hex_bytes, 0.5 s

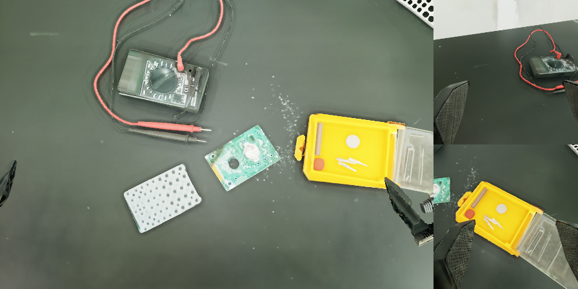R 231 595 70, -31 61 73, 92 2 39, 69. L -287 561 90, 38 26 89, 92 -5 -38, 82. Camera 714, -2 98 17, 100 2 0

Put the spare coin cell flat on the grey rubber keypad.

82775CADC7E63E67E49E4800800800800800800000
